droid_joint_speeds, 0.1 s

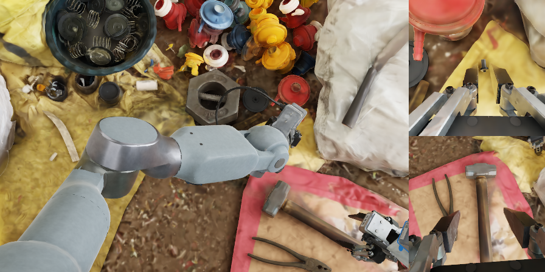R joints -25 10 -62 107 30 -6 -20, 260 -238 185, 16 50 -85, 95 -30 0, 59. L joints 20 -87 70 -47 -88 11 -28, 518 -95 25, 50 -23 -84, -40 -92 2, 15. Camera 115 43 1222, 26 6 -96, 23 -97 0

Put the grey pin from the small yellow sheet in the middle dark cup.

[0.00, 0.00, 0.00, 0.00, 0.00, 0.00, 0.00, 0.41, 0.00, 0.00, 0.00, 0.00, 0.00, 0.01, 0.01, 1.00]
